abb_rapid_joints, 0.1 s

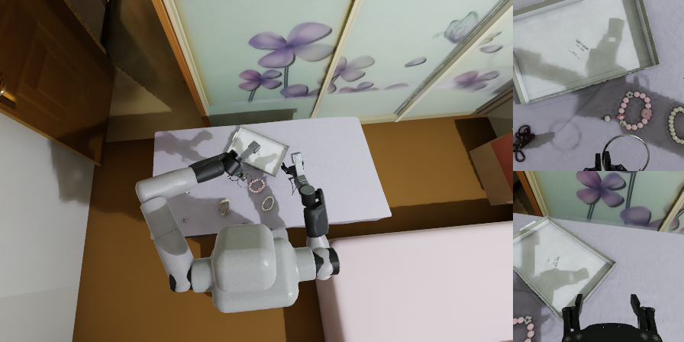R joints -9 13 2 -126 9 62 4, 460 -226 132, 80 9 -60, 13 -99 3, 70. L joints -98 21 113 -91 -139 57 39, 422 39 114, 8 -4 -100, -71 -70 -3, 5. Camera 44 -22 1285, 32 -2 -95, -9 -100 -1
T_ROB_R: MoveAbsJ [-9.4,13.1,2.1,-126.0,8.9,61.9,4.0], vmax, fine, tool0;
T_ROB_R: g_MoveTo 70.3;
T_ROB_L: MoveAbsJ [-98.4,21.3,113.1,-91.2,-138.7,57.2,39.0], vmax, fine, tool0;
T_ROB_L: g_MoveTo 4.8;

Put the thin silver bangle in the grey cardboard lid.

T_ROB_R: g_MoveTo 70.4;
T_ROB_L: MoveAbsJ [-98.4,17.8,111.6,-83.8,-137.8,59.3,37.2], vmax, fine, tool0;
T_ROB_L: g_MoveTo 0.0;
